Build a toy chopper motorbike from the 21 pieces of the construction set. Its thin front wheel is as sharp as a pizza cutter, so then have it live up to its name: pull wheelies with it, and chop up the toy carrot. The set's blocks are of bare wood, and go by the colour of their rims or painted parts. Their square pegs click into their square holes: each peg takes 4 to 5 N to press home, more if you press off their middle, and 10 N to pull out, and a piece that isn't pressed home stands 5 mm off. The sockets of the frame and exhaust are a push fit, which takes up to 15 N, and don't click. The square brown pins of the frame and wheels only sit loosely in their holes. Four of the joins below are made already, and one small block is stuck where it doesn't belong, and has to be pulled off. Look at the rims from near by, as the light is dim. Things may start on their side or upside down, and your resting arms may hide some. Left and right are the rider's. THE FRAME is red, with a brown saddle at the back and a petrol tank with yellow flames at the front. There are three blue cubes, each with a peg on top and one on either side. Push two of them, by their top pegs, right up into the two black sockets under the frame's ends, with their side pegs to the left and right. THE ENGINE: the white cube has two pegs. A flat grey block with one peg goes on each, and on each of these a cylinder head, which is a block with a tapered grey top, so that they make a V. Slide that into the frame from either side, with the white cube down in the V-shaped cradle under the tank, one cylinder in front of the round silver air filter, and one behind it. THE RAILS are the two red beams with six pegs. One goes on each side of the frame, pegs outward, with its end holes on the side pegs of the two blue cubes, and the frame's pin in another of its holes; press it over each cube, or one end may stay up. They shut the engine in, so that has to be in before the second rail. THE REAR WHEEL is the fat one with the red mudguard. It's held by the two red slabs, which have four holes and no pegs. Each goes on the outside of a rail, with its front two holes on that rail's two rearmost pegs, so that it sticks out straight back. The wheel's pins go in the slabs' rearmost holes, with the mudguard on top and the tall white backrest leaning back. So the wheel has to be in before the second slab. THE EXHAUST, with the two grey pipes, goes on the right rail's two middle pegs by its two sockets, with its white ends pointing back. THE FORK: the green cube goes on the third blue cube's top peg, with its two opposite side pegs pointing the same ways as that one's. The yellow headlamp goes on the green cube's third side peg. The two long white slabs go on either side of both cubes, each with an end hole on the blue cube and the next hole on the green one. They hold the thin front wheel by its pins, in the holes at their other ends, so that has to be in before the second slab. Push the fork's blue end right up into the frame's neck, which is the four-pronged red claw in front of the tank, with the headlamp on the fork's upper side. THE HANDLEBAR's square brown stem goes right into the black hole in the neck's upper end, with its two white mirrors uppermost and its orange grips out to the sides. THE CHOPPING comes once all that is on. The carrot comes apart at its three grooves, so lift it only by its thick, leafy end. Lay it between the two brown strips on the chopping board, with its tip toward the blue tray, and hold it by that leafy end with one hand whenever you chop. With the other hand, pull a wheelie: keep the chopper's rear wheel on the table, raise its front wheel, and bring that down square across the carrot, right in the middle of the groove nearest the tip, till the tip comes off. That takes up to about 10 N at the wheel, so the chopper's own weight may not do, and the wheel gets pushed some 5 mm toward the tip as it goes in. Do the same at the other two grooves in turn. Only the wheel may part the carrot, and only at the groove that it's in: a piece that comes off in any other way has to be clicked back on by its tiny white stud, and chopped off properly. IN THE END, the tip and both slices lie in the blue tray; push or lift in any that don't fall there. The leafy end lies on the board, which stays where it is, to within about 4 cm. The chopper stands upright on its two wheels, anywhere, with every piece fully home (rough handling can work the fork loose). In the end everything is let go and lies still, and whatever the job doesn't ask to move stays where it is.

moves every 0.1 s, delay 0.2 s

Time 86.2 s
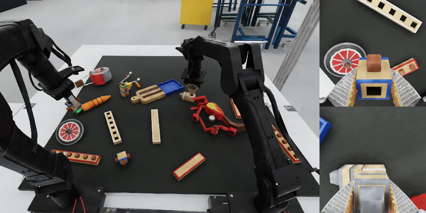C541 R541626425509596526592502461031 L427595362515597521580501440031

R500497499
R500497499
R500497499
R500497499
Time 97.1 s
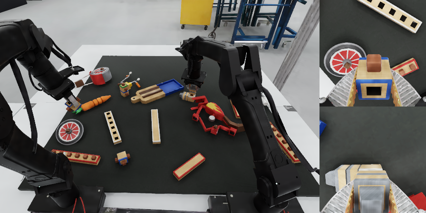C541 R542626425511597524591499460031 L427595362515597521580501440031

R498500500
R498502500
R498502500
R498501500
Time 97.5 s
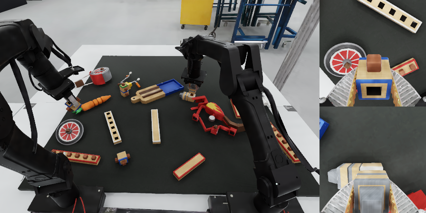C541 R541625424511597524592499460031 L427595362515597521580501440031

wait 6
R499501501
R499500502501499500490
R499500502
R499500502
R499499502
R499499502
R500499502
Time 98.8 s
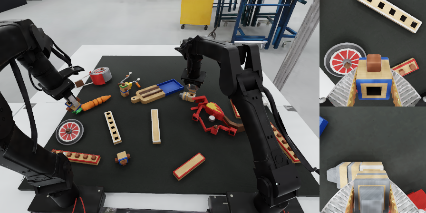C541 R541626424511597524592499460031 L427595362515597521580501440031

R500499502
R500498502
R500498502
R500498502
R500498502
R500499502
R500499502
R500499502
R500499502
R500499502
R500499502
R500499502
R500499502
R500499502
R500499502
R500499502
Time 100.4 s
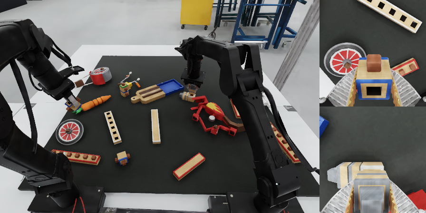C541 R541625424511596524592499461031 L427595362515597521580501440031

R500499502
R500499502
R500499502
R500499502
R500499502
R500499502
R500499502
R500499502
R500499502
R500499502
hold
R500499502
R500498502
R500498502
R500498502
R500498502
R500498502
R500498502
R500498502
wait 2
R501503499
R501503499
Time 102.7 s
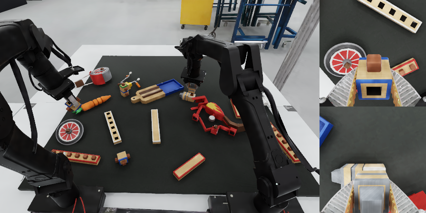C541 R541624425510596526592500461031 L427595362515597521580501440031

R501503499
R501503499
R501503499
R501503499
R501503499
R501503499
R501503499
R501503499
R501503499
R501503499
R501503499
R501503499
R501503499
R501503499
R501503499
R501503499
R501503499
R501503499
R501503499
R501503499
R501503499
R501503499
R501503499
R500503499
R501503498
R501503498
R502503498
R501503498
R501503498
R501503498
R501503498
R501503498
R501503498
R501503498
R501503498
R501503498
R501503498
R501503498
R501503498
R501503498
R501503498
R501503498
R501503498
R501503498
R501503498
R501503498
R501503498
R501503498
R501503498
R501503498
R501503498
R501503498
R501503498
R501503498
R501503498
R501503498
R501503498
R501503498
R501503498
R501503498
R501503498
R501503498
R501503498
R501503498
R501503498
R501503498
R501503498
R501503498
R501503498
R501503498
R501503498
R501503498
R501503498
R501503498
R501503498
R501503498
R500503498
R500503498
R500503498
R501503498
R501503498
R501503498
R500502498
R500502499
R501502499
R501502499
R500502499
R500502499
R500502499
R501502499
R501502499
R500502499
R500502499
R500502499
R501504499498501499490
R500507498
R500509499
R501512499497501499490
R502514498497501499490
R502516498496501499490
R501519498496501499490
R501521497495501499490
R501523497495501498490
R501525496494501498490
R501526495494501498490
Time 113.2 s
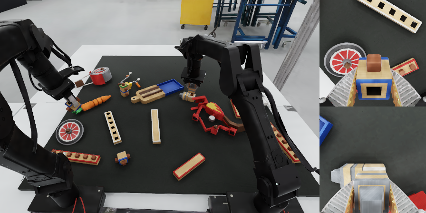C541 R541625425511596525592500461031 L427595362515597521580501440031

R502525494494501498490
R502523494494501499490
R503525492493501498490
R502527491492501498490
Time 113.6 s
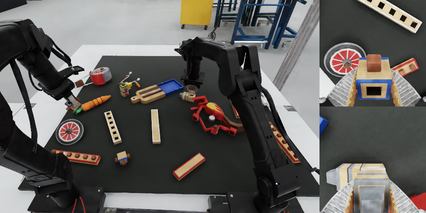C541 R541627425511597523592499461030 L427595362515597521580501440031

R502529490492501498490
R503531489491501498490
R504534487490501498490
R504535486489501498490
R503538484489501497490
R503540483488500497490
R504542482487500497490
R505544481486501497490
R505547479485501497490
R505548478485501497490
R505551476484501497490
R505553474483500497490
R505555473482500497490
R505553474483500497490
R505549473483500497490
R500500500500500500490
hold
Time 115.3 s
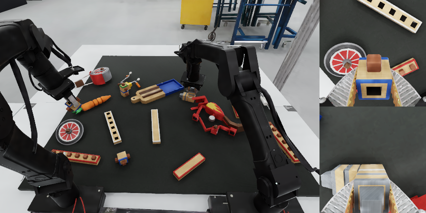C541 R541630424511597521592498461031 L427595362515597521580501440031

hold
R500502499
R500502499499500500518 L508503500499498501490
R500502499499500500518 L515505501498497502490
R500497498499500500516 L527510501498495503490
R499493498 L533514502498492505490
R499489497 L533515502498489506490
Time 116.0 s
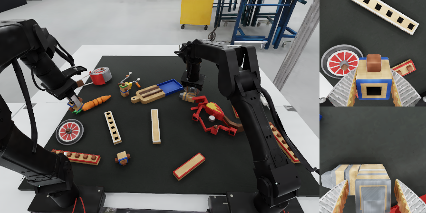C541 R541630424511597521592498461047 L432596362515597519580499440031

R499484496 L532513505501486507490
R499480495 L531513507503485507490
R499478494 L533515507503484507490
R498479495 L523512508503485506490
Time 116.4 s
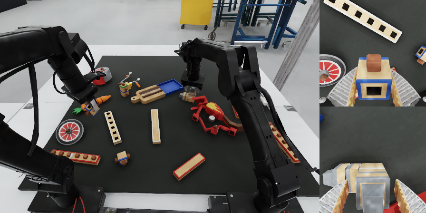C541 R541628424511597521592497461048 L446600361511598516582501442031

R498483495 L523514509504485506490
R498487496 L526516509505485506490
R498490496 L535518508506486506490
R498490497 L527515509505487505490
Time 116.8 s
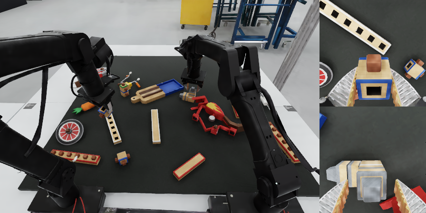C541 R541625423512597520592497461048 L456603361505598518586505449031

R497490498 L526514510507486504490
R497490498 L528513511509485504490
R497490498 L536514510510486504490
R497490498 L529511511509488503490
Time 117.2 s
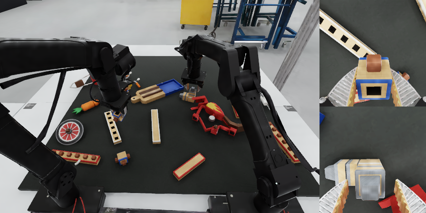C541 R541625423512597520592497461048 L467608361500598520590509456031

R497490498 L529508514511487501490
R497490498 L534505516514487500490
R497490498 L543506516515488499490
R497490498 L536503516514489499490
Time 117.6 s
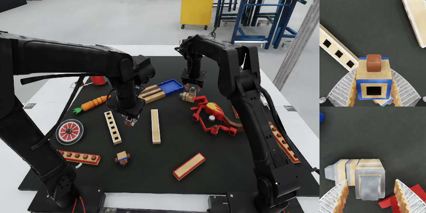C541 R541625423512597520592497461048 L477614360495597524592513464031

R497490498 L535503517514488497490
R497490498 L537503517515488496490
R497490498 L544506515516488496490
R497490498 L537504514514490496490
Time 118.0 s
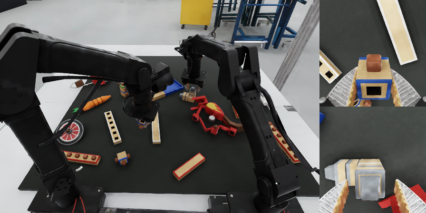C541 R541625423512597520592497461048 L488617361494595530595515472031

R497490498 L537503515515490495490
R497490498 L539503516516489493490
R497490498 L546506515517489492490
R497490498 L538504513515491493490
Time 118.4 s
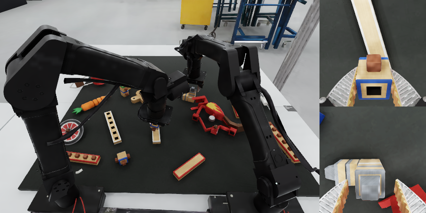C541 R541625423512597520592497461048 L499621362495592538597513479031

R497490498 L538504514515491492490
R497490498 L537502515515491491490
R497490498 L538503514514492491490
R498491499 L534503512513493492490
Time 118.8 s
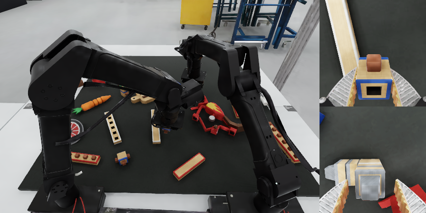C541 R541625423512597520592497462048 L511625362498589545599509486031

R499492499 L525500512512494494490
R500493500 L521500511511494494490
R500494500 L518501510510495495490
R500494500 L517502510509496496490
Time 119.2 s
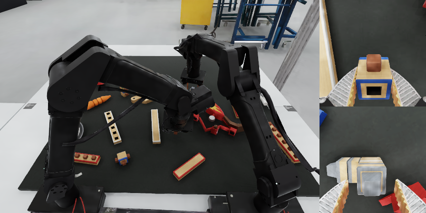C541 R540624422512597520592497462048 L518628363502587550599504490031

R500494500 L516502509509496496490
R500494500 L515502509508496496490
R500494500 L514501508508497496490
R500494500 L513502508508497497490
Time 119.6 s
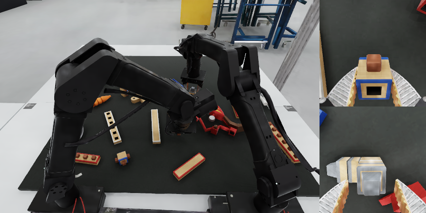C541 R540624422512597520592497462048 L520630363503585552600501493031

R500494500 L511503508508498498490
R500494500 L509502507507498499490
R500495501 L507500507507498499490
R500495501 L506498507506498499490
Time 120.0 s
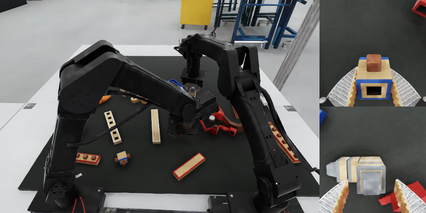C541 R541624422512597520592497462048 L522631364504585553600499493031

R499496500 L505498507506498500490
R500497500 L505498506506498500490
R500497500 L505498506506498500490
R500497500 L505498506506498500490
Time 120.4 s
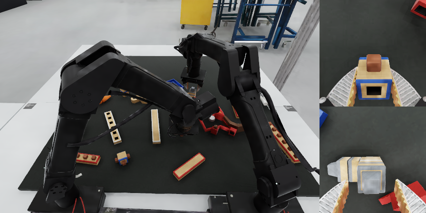C541 R540623422512597520592497462048 L523632364505584553600499493031

R500497500 L505498506506498500490
R500497500 L505498506506498500490
R500497500 L504498506505499500490
R500497500 L503497505504499499490
R500497500 L502497504
R500497500 L501497503
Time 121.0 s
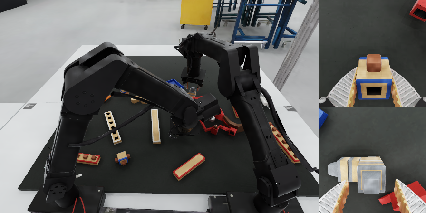C541 R540623422512597520592497462048 L523632365504582557600499494031

R500498500 L501498502
hold
hold
hold
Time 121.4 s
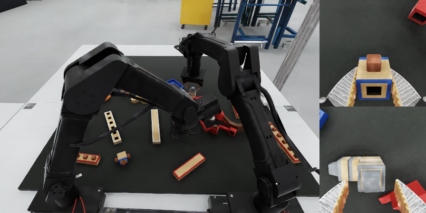C541 R540622422511597520592497462048 L524631365504582557600499495031

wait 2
L500502501
L500505500
L500508500
L499511499
L497512499
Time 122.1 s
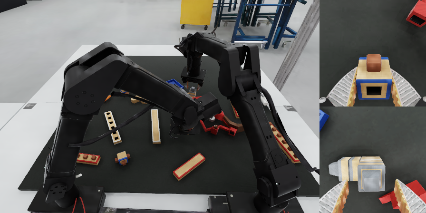C541 R540622422511597520592497461048 L524631366505581558600498495031

L497512498
L496513498
L495512498
L493511497
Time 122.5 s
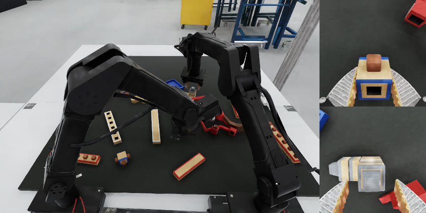C541 R540622422511597520592497461048 L525633366506581558600497495031

L493509497499500503490
L492509496499500503490
L492509496499500503490
L492508496498500503490
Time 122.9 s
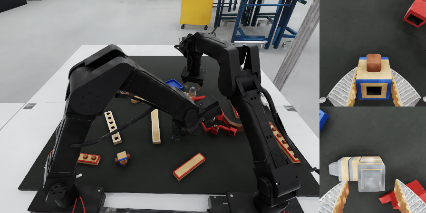C541 R540622422511597520592497461048 L526634366506581559600496495031

L492508496498500503490
L492508496498500503490
L492508496498500503490
L492508496498500503490
L492508496498500503490
L492508496498500503490
L494506497
L497504498
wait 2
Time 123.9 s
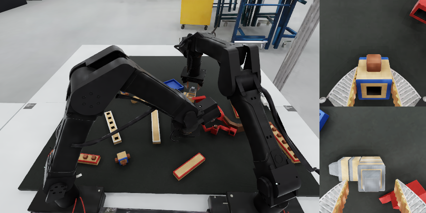C541 R540622422511597520592497461048 L524635366504581558600498495031

hold
L499500499500501500518
L499500499500501500518
L500500499500501500516
L502498500
L502497500
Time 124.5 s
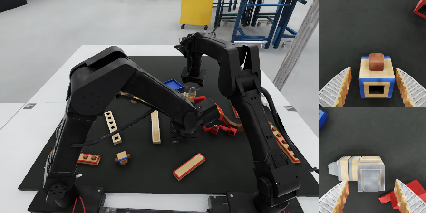C541 R541623422511597520592497461048 L523636365503582558600499495048

L502497500
L502495499
L502492497
R497495494499498500500 L501483491500500499500
R495489487497497501500 L499474486
R489479467492493502500 L486464484499496499500
R484471449487489503500 L473453487498492499500
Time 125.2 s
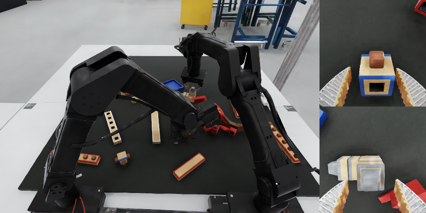C541 R540622421511597520592497462048 L523637363502582557600500495048

R480474428480485504506 L450449493496487499500
R477480417476482504506 L432454497494483500500
R477499409473481504500 L419462498491481501500
R477515408471481504500 L414467500489479501500
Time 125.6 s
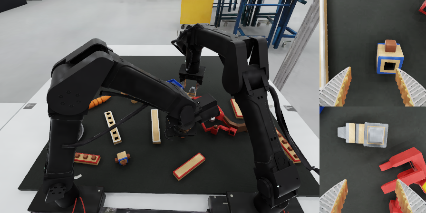C541 R533612406504599511596499472053 L514625360499583556600499503048

R480529414472483504500 L415469497488480500500
R481535424475485504500 L416470494487481499500
R486531444481489504500 L417471492487481497500
R488524464488493504500 L418472491487482496500
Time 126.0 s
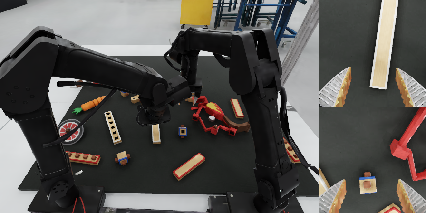C541 R526618378502599484599496490053 L487615363486587547596501526048

R491513484494496504500 L419473489488483496500
R495505494497498504500 L421473488488485495500
R497501498499498503500 L423474487488486494500
R499500497498498502500 L425474486488487493500
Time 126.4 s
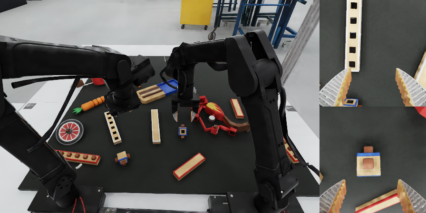C541 R524624370501597475600498495053 L461606366479591536587500550048

R500501496498498501500 L431474486489490492500
R500501496497498500500 L439471488492492491500
R501502496497498500500 L458472491496497491500
R501501496497498500500 L474475492498500492500
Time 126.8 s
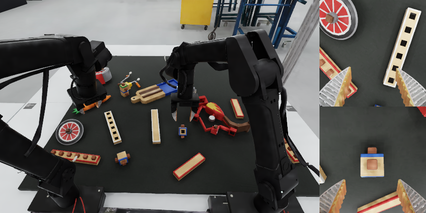C541 R523624370500597476600499495053 L433601365476595521572503569048

R501501496497498500500 L492482493500504494500
R501501496497498500500 L502485496501505494500
R501501496497499500500 L505487497502505495500
R501502496497499500500 L504486498503503496500
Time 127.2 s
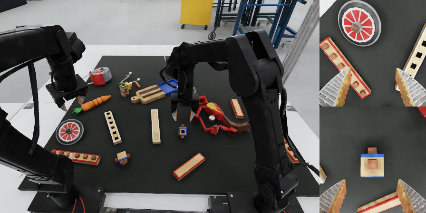C541 R523624370500597476600499496053 L425598364478596517570504571048

R501501496497499500500 L504486499503503496500
R501501496497499500500 L503486499503502496500
R501501496497499500500 L503486500504502496500
R501502496497499500500 L503486500504502496500
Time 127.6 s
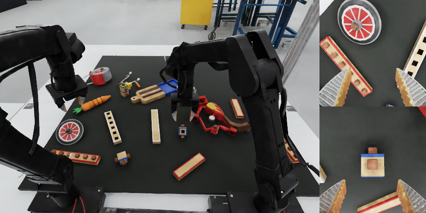C541 R523624370499597476600500496053 L426598363479596516571504570048

R501501496 L503486500504502496500
R502501496 L503486500504502496500
R502502496 L503486500504501496500
R502502497 L503486500504501496500
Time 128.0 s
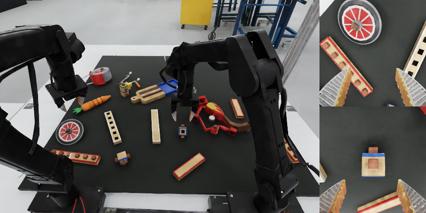C541 R523623370499597476600500496053 L426598363479596516572504570048

R502502497 L503486500504501496500
R502502497 L503486500504501496500
R502502497 L503486500504501497500
R502502497 L503486500504501497500
R502501497 L503488499504502497500
R502501497 L503490499503502497500
R502501497 L503491499503501497500
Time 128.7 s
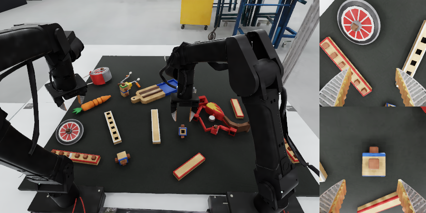C541 R523623370499597476600501497053 L426597363480596517572503570048

R502501497 L502491499502501498500
R502502497 L502491499502501498500
R501502497 L502491499503501498500
R501502498 L502491499503501498500
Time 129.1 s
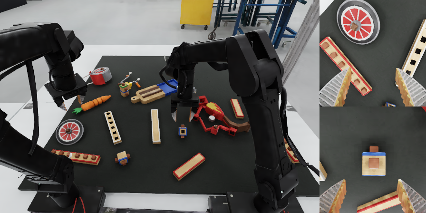C541 R523623369499597475600500497053 L426597363480597517572502569048

R501502499 L502491500503501498500
R501502499 L503491500503501497500
R501506498 L503492500503501497500
R500510498 L503491500503501497500
R500520496 L502491500503501498500
R500529494 L502491500503501498500
R499526497 L502491500503501498500
R496525501 L502491500503501498500
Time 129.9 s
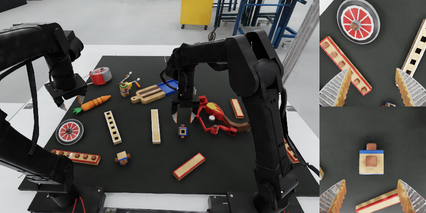C541 R524626367500596472600499497053 L426597363480597517572502569048

R494524503503501501500 L502491500503501498500
R495526500 L502492500502501498500
R495522501 L502494499
R495520502 L501494499
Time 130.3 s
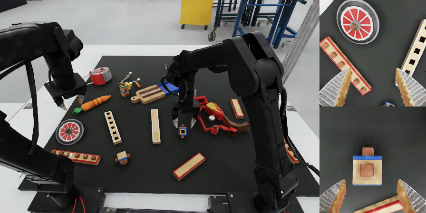C541 R524631366500596473600499497053 L426596363481596518572502569048

R495519502 L501494499
R497521500 L501494499
R497521499 L501494500
R497519500 L501494500
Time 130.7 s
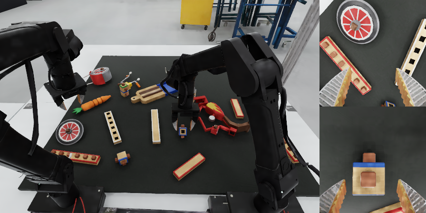C541 R524634366499597474600500498053 L426596363481597518572502569048

R497519499 L501494500
R497520499 L501495500
R497518498 L501495500
R497516499 L501495500
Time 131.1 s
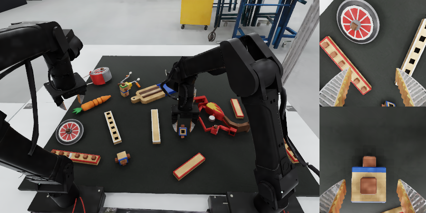C541 R524635366499597474600500498053 L426596363481597518572501569048

R497515500 L501495500
R498514499 L501495500
R498514499 L501496500
R498514499 L501496500
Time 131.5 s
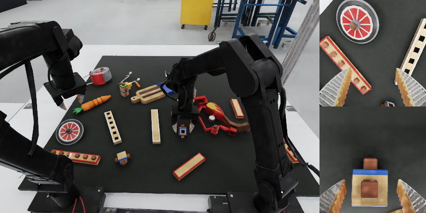C541 R523636366499597475600501498053 L426596363481597518572501569048

R498514499 L501496500
R498514499 L501497500
R498514499 L501497500
R499512499 L501498500
R499507500 L500498500
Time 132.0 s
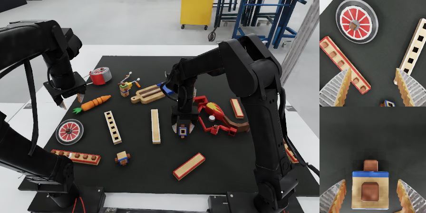C541 R523638366499597474600500497053 L426595363482597518572501569048

R499502501 L501498500
L501498500
L501498500
L501498500
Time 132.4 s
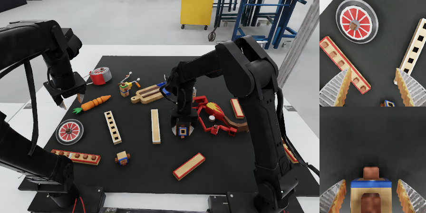C541 R523639365500597474600500496053 L426595363482597518572501569048

L501498500
L500498500
hold
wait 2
R500500500500500500460
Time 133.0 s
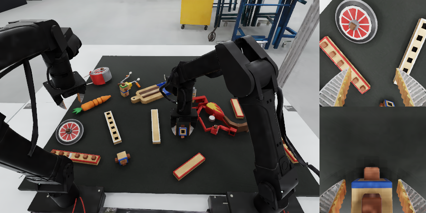C541 R523639366499597474600500496053 L427595363482597519572500569048

R500500500500500500460
R500500500500500500466
R500500500500500500471
R500500500500500500470
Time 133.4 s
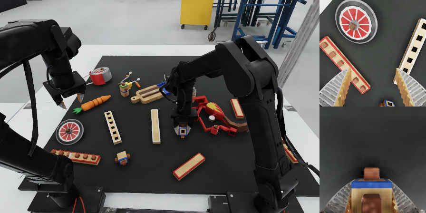C541 R523639366499597474600500496031 L426595363482597519573500569048

R500500500500500500470
R500497500
R501493500
R503479499501501500490
R505466499502501499490
R519450496508504497490
R531434496516507495490
R550432493526512492490
